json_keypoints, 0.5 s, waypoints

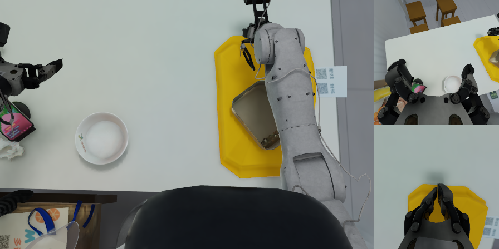R 656 -162 73, 59 8 -81, 13 -99 0, 0. L 457 345 348, 79 -21 -58, -25 -97 0, 120. Camera 185 20 1040, 19 0 -98, 3 -100 0
{"right": {"points": [586.1, -171.2, 170.2, 655.0, -152.0, 73.4, 657.6, -171.8, 73.3]}, "left": {"points": [361.9, 369.3, 417.2, 438.7, 276.7, 347.6, 474.4, 412.3, 347.9]}}

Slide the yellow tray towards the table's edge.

{"right": {"points": [593.1, -167.6, 157.3, 660.8, -148.2, 59.6, 663.5, -168.0, 59.6]}}
